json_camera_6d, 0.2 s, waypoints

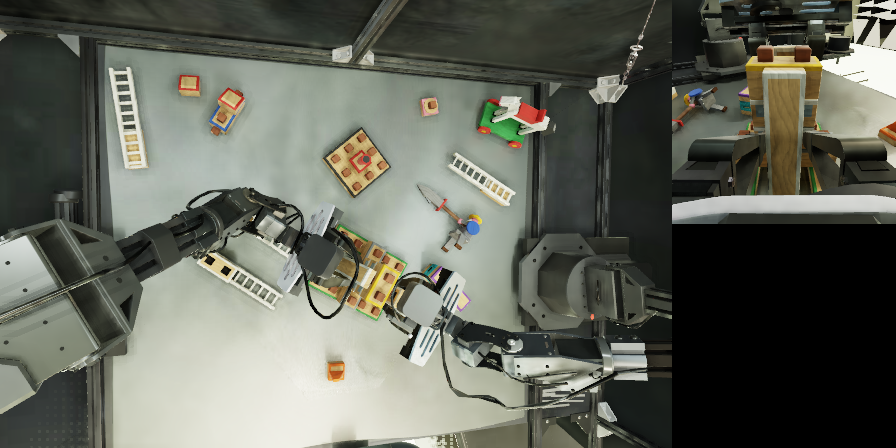R 95 123 669, -63 -25 74, -48 87 -11, 31. L 27 78 657, 75 46 47, -48 87 -9, 31. Camera 711, 24 3 -97
{"right": {"position": [0.095, 0.123, 0.669], "rotation": [0.611, 0.428, 0.666, -0.485, 0.867, -0.113], "gripper": 0.031}, "left": {"position": [0.027, 0.078, 0.657], "rotation": [0.453, 0.161, -0.877, -0.483, 0.871, -0.089], "gripper": 0.031}}

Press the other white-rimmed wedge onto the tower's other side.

{"right": {"position": [0.096, 0.124, 0.671], "rotation": [0.616, 0.425, 0.663, -0.481, 0.869, -0.111], "gripper": 0.000}, "left": {"position": [0.026, 0.078, 0.657], "rotation": [0.453, 0.162, -0.877, -0.484, 0.871, -0.089], "gripper": 0.000}}
